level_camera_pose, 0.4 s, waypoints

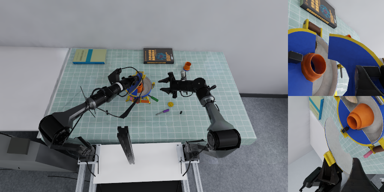R 111 691 495, -74 55 39, 26 77 -58, 39. L -40 696 542, 58 38 72, 64 -76 -11, 24. Camera 968, 1 85 52, 100 -2 0
R528673374426555539526577442039 L490674385558538572564424489024

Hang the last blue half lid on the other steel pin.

R545682367445564554561575475040 L500670386536565567593468481000
